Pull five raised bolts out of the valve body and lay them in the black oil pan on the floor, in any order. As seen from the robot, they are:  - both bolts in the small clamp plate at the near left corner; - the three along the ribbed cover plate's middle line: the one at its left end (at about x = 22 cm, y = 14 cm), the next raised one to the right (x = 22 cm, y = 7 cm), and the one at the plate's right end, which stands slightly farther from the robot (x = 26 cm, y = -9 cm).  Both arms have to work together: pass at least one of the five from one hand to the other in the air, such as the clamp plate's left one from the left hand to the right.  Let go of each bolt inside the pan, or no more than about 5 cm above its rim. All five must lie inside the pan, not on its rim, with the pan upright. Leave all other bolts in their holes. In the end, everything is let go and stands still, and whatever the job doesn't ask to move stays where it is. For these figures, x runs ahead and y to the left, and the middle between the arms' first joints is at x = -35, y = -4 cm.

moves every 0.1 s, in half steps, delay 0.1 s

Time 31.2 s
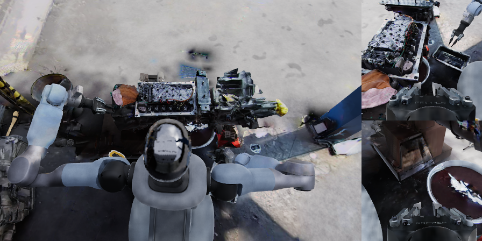C563 R546849373441568543557498582023e631725303 L414761401571569514519501402023e354717300

R419392537505500516500
R415386542507500513500
R417388539507500511500
R415388542505502508500
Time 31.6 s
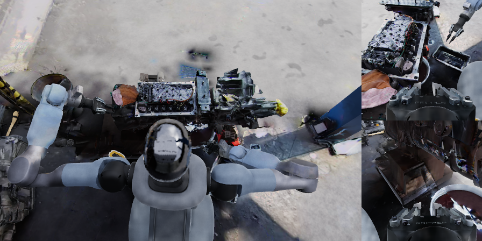C563 R530828380435561546558500582023e632723302 L414761401571569514519501402023e354717300

R417388541505504506500
R413384540505506506500e495522510
R413386538502506504500e492532521
R411384538500506502500
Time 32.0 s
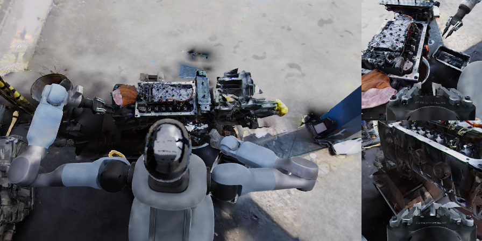C563 R515807389437560550562501578023e630726307 L414761401571569514519501402023e354717300

R413384538500508500500
R413382540502508500500
R413384538502506500500
R414390546502508498500
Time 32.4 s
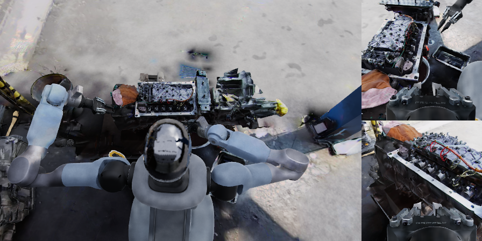C563 R498785397441562553568502573023e623733323 L414761401571569514519501402023e354717300

R413398556502512498500
R414424572498514496500
R421452585495518492500e399466649
R434482590493520491500
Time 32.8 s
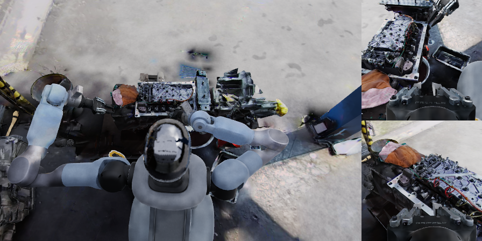C563 R481770410450565557576502565023e607736349 L414761401571569514519501402023e354717300

R441502587493518491500
R455514580491518491500
R462516572491516493500e429456560
R469516561493514495500e446444547
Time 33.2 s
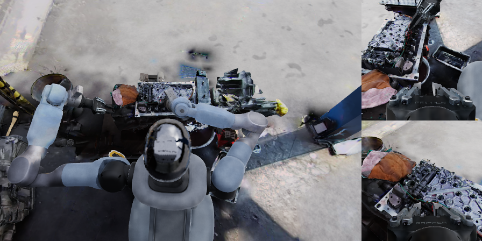C563 R469772425460571558583502556023e589732367 L414761401571569514519501402023e354717300

R477512556495512492500
R482510542495508494500
R485508533498508496500
R496506518e485462513
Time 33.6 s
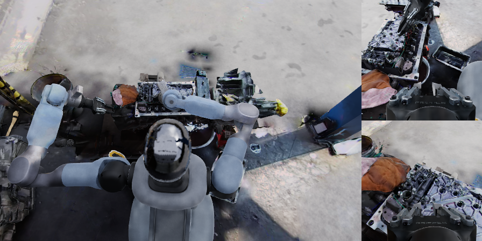C563 R465773434466574558587500550023e580725373 L414761401571569514519501402023e354717300

R496502504e499462508
R507498505
R504502502
hold
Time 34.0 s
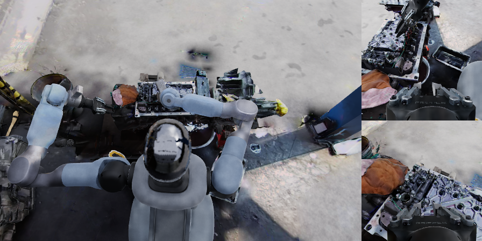C563 R464774435467574558587500549023e578722374 L414761401571569514519501402023e354717300

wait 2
R499514506
R495524514
R490538519e489480507
R488544521e485474509
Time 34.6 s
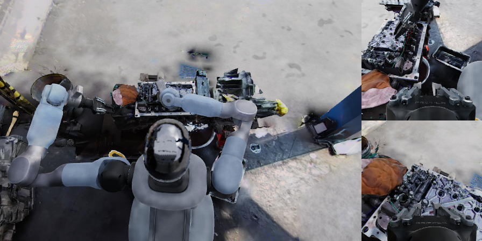C563 R463778437466574558587501549023e577722375 L414761401571569514519501402023e354717300

R492534523
R492528519
R491522513e489480507
R495520507e491472507
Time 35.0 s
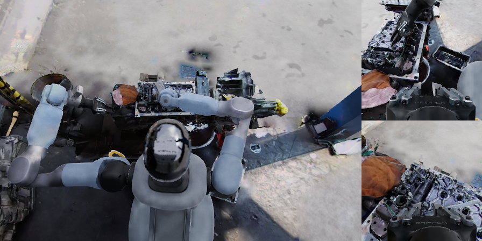C563 R461784441467574558587501549023e575719376 L414761401571569514519501402023e354717300

R499506506500498498477
R498502500500498500477
R500500500500500500486
R500500500500500500490
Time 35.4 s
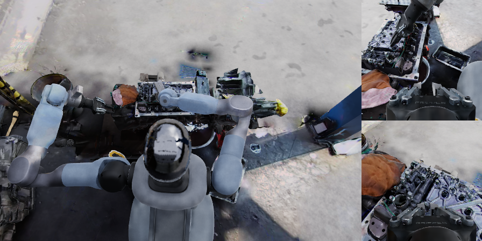C563 R461785442467574558587500550011e574716377 L414761401571569514519501402023e354717300

R500500500500500500490
R500500500500500500490
R500492500
R500484500
R500470500
R500460500e500456502
R500454500e500448502
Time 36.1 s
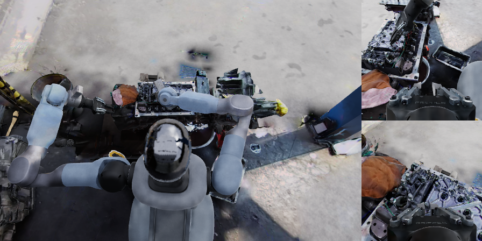C563 R461780441467575558587501549011e574713377 L414761401571569514519501402023e354717300

R500450502
R500472500
R500490500
hold
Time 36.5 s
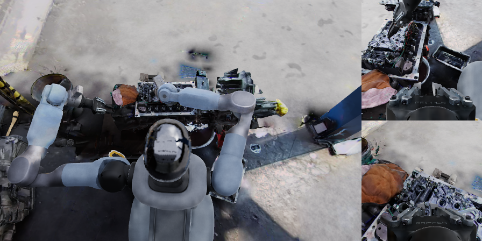C563 R461774442467574558587500550011e574707377 L414761401571569514519501402023e354717300

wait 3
R507482493500498500490
R513462485500494500490
R521446468502492502490
R527446447502488502490e552446473
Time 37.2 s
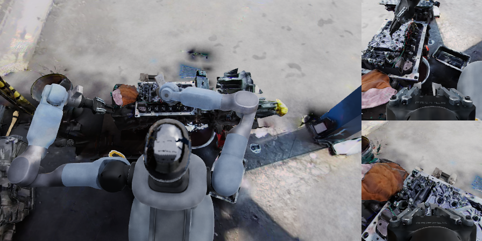C563 R464769438465574557585501552011e580704374 L414761401571569514519501402023e354717300

R537470416502486500490e567454464
R545488398502484500490
R553514377500482500490
R559520374502480502490
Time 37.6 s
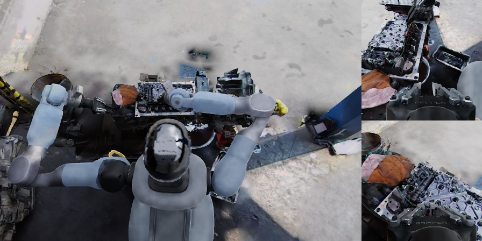C563 R474765420459574554580500560011e595700365 L414761401571569514519501402023e354717300

R566544386500478502490
R573568399500480500490
R582590423498482500490e586530406
R581600437496482500490e578528401
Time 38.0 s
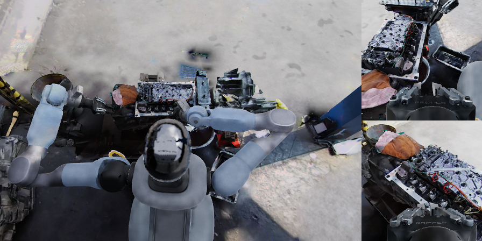C563 R489777401450572549570500571011e613705348 L414761401571569514519501402023e354717300

R588606454498484500490
R586608456498484500490
R589610458496486500490
R589608462496488500490
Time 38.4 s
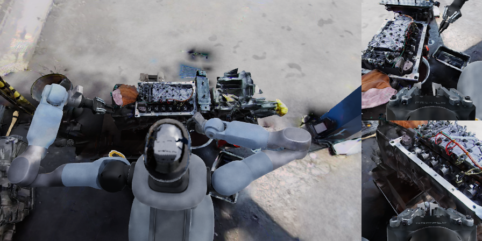C563 R505795394445571543561500579011e625710331 L414761401571569514519501402023e354717300

R593610464496490496490
R593610464497492494490
R591608464497494494490e514524449
R593610462495494492490e510526457
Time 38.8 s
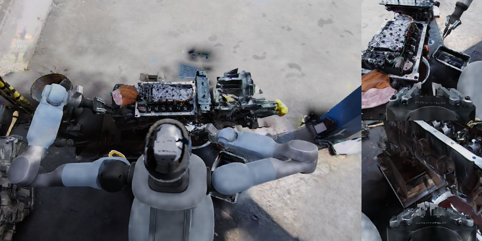C563 R524819385443573538554499584011e630713317 L414761401571569514519501402023e354717300

R593608466495496490490
R594608468495498490490
R593610462493502489490
R595610461493502485490
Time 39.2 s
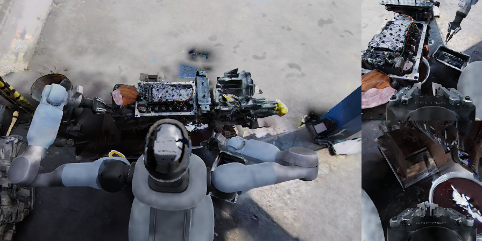C563 R540837379446577535552498586011e631716312 L414761401571569514519501402023e354717300

R593608462494504482490e497530494
R591608464494506480490e496536496
R591608462492508481490
R587606466492508479490
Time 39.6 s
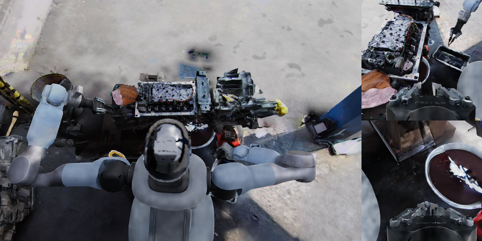C563 R559859372457584533554495584011e630721312 L414761401571569514519501402023e354717300

R589606464492510477490
R591606460492512475490
R593606460492512475490e484554505
R589606460490510477490e482562502
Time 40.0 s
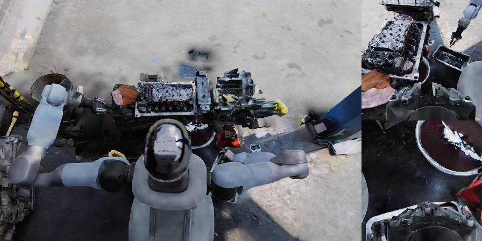C563 R579882364477592531560489579011e627731317 L414761401571569514519501402023e354717300

R585610464492512475490
R580614469492514475490
R558618475492512477490
R545618486494510474490
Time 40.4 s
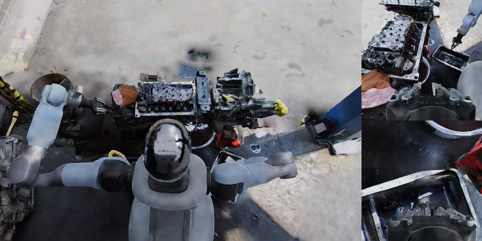C563 R594905357496596526565483574011e620746319 L414761401571569514519501402023e354717300

R524612494494508478490e434602506
R512604499494508480490e429600496
R512590499497510484490
R508580499497508488490
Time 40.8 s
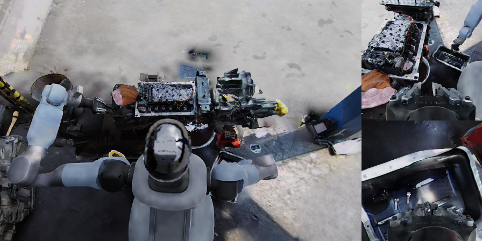C563 R595926356510597522567477571011e607765322 L414761401571569514519501402023e354717300

R512566501497504490490
R512556501499502494490
R510542501
R510534499
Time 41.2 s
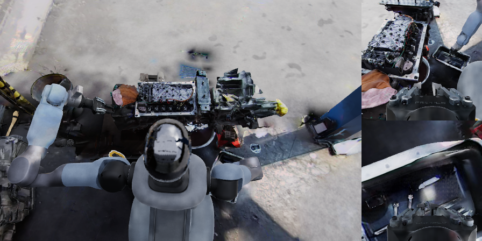C563 R596938356514597521567475570011e595775323 L414761401571569514519501402023e354717300

R506518501500502498514
R504506500500500498514
R502500500500500500511
hold
